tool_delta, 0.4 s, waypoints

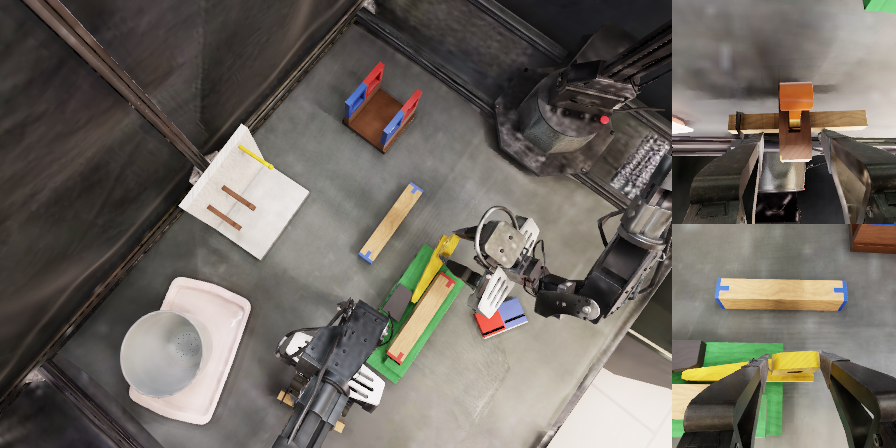R 185 682 88, -61 69 39, 54 0 84, 36. L -41 715 -159, -33 73 -60, 88 1 -47, 44. Camera 766, 0 98 18, 100 0 0

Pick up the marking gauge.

R499498499501500501464 L498501496500502501489
